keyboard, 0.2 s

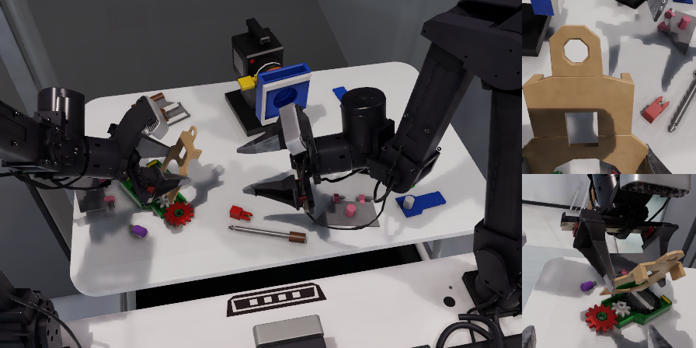R -17 578 506, -98 15 -10, -13 -15 98, 65. L -140 608 540, 77 53 36, 44 -3 -90, 69. Camera 698, 0 76 65, 100 0 0

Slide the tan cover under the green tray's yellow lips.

L> d14 f4 s12 i4 e6 l2 x11
